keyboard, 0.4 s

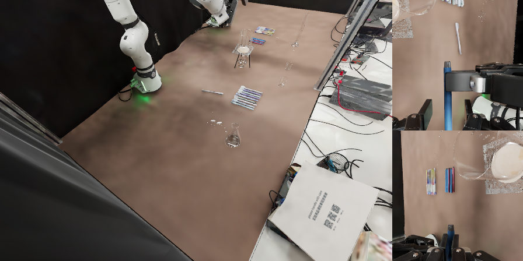R 166 534 1255, 41 66 63, -36 75 -56, 8. L 142 538 1284, -40 66 -63, -36 -75 -55, 44. Camera 840, -7 81 59, 100 8 0

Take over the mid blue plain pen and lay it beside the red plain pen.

R> x8 L> x44
